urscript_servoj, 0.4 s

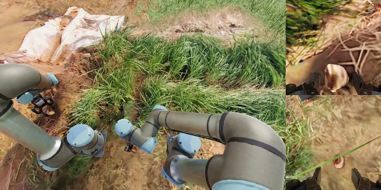R joints 152 -100 147 -130 -91 -7, 6 11 208, -6 -11 -99, -94 34 1, 58. L joints 133 -68 122 -128 -89 -14, 210 663 147, -23 -16 -96, -82 56 10, 64. Camera -152 -41 1142, 48 1 -88, 6 -100 1
servoj([2.6576, -1.7519, 2.5573, -2.2642, -1.5870, -0.1258]) # right
rq_move(87) # right
servoj([2.3150, -1.1951, 2.1228, -2.2345, -1.5460, -0.2431]) # left
rq_move(70) # left

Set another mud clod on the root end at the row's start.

servoj([2.6567, -1.7519, 2.5565, -2.2641, -1.5881, -0.1263]) # right
servoj([2.3138, -1.1865, 2.1277, -2.2478, -1.5463, -0.2443]) # left
rq_move(185) # left
